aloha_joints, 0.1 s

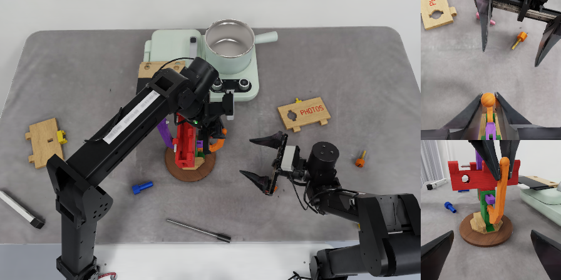R joints 3 88 20 51 -68 -17, 286 -121 116, 32 94 -15, 95 -32 0, 90. L joints -39 120 119 -70 24 48, 329 -46 175, -2 -50 -87, -100 2 1, 11. Camera -12 -12 873, 42 -1 -91, -1 -100 0
[-0.687, 2.089, 2.071, -1.215, 0.424, 0.842, 0.13, 0.053, 1.535, 0.352, 0.885, -1.193, -0.304, 0.98]

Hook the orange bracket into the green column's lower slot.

[-0.679, 2.061, 2.036, -1.206, 0.429, 0.860, 0.06, 0.049, 1.536, 0.351, 0.870, -1.204, -0.308, 1.00]
